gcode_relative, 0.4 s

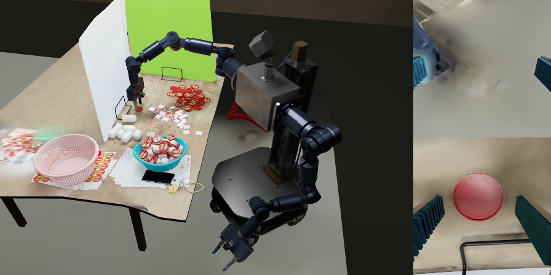R 562 -623 36, 0 0 -100, 67 74 0, 59. L 567 424 -198, 73 2 -69, 2 -100 -1, 92. Base. Head -52 41. Camera 1006 1104 1266, -36 -66 -66, -88 48 0

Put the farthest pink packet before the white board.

T1 G91 G1 X-11.0 Y5.4 Z27.7 A-0.1 B-0.2 C-5.3 S60.8
T2 G91 G1 X0.0 Y0.0 Z0.0 A0.0 B0.0 C0.0 S91.6
